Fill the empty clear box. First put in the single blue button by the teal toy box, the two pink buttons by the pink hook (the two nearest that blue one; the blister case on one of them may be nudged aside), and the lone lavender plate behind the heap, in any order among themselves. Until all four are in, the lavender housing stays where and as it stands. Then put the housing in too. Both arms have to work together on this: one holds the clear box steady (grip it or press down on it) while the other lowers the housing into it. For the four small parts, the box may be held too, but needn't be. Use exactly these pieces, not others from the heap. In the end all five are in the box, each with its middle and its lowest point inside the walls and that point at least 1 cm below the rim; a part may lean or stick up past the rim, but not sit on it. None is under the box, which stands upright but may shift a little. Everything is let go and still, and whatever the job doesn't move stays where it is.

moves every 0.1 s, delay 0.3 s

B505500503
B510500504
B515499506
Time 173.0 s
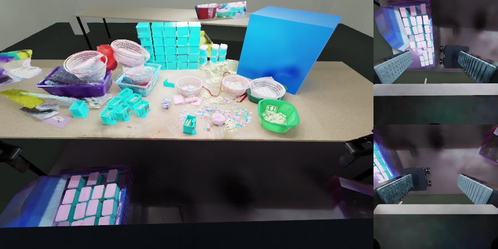C547 R613600303498600497600502496086 L383599299502600501600498503086 E500547

B518499506
B518499507
B518499507
B518499507
B519498507
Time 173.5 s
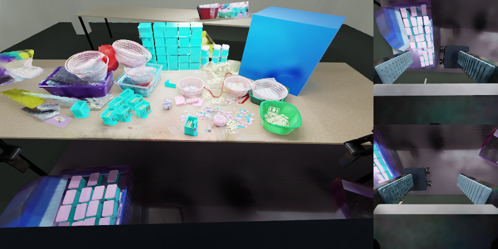C546 R614601305498600497600502496085 L384601301502600501600498504086 E500547

B519498507
B519498507
B519498507
B518498507
B518498507
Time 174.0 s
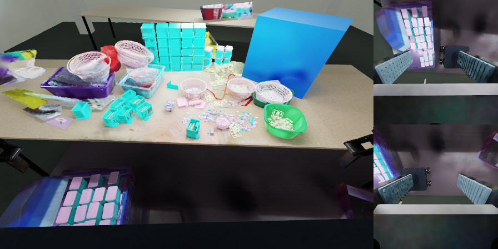C547 R614601307498600497600502496085 L384600303502600501600498503086 E500547

B518498506
B518499506
B519499507
B519499507
B519499507
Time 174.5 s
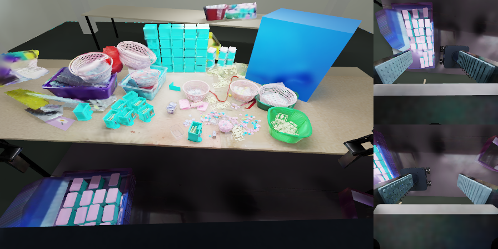C547 R613602308498600497600502496085 L383602304502600501600498504086 E500547

B519499507
B518499507
B518499507
B518499507
B518499507
